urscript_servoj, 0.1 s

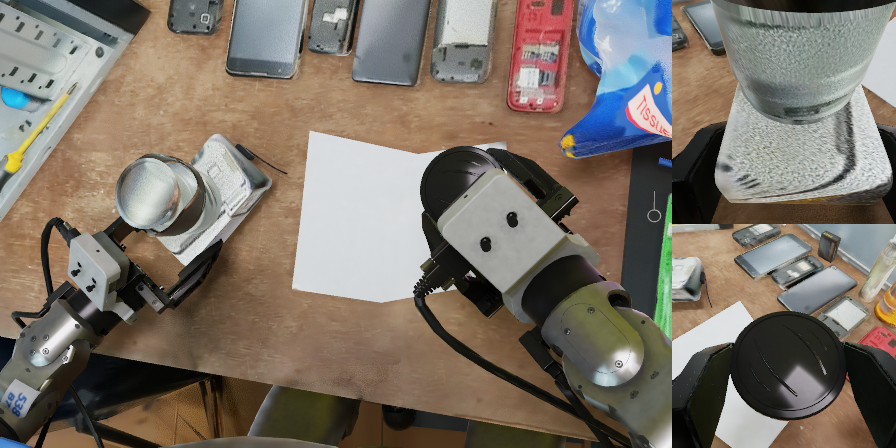R joints -49 -108 84 -47 70 -19 -5, 222 -114 158, 62 61 -49, 70 -71 0, 60. L joints 18 69 -24 -5 -44 -30 -14, 207 168 39, 71 -62 -35, -66 -75 0, 67. Camera 162 -197 709, 6 31 -95, 2 -95 -31
servoj([-0.8589, -1.8833, 1.4574, -0.8227, 1.2175, -0.3303, -0.0875]) # right
rq_move(68) # right
servoj([0.3128, 1.2031, -0.4180, -0.0871, -0.7599, -0.5158, -0.2447]) # left
rq_move(45) # left

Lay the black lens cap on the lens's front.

rq_move(121) # right
servoj([0.2623, 1.1925, -0.4550, -0.1252, -0.7278, -0.4636, -0.2484]) # left
rq_move(98) # left
